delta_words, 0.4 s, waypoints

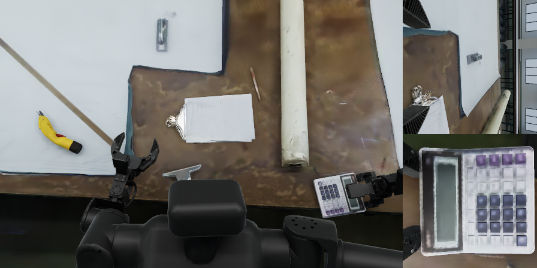R 578 1245 179, 0 100 1, -15 -1 99, 75. L -217 1117 362, 18 29 94, 98 1 -19, 108. Camera 1255, -1 95 31, 100 1 0

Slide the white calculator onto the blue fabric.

R left 50 near 17 tipnear 1 cw 9 tipleft 5 open 1
